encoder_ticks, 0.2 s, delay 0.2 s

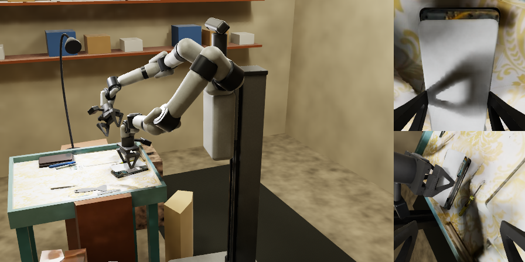R joints -32 63 -33 -75 32 33 -88, 450 -341 146, -10 76 -64, 61 -46 -64, 87. L joints -37 -3 -77 -76 -53 6 -78, 395 -169 38, 4 1 -100, -35 94 0, 63. Torso joints 652. Base. Camera 508 1543 812, -23 -91 -34, -97 24 0
1687,2770,1677,1194,2408,2420,1050,87,1627,2009,1170,1180,1439,2111,1162,63,652,0,0,2048

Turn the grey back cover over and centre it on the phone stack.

1687,2770,1677,1194,2408,2420,1050,88,1633,2005,1170,1193,1434,2106,1167,53,652,0,0,2048
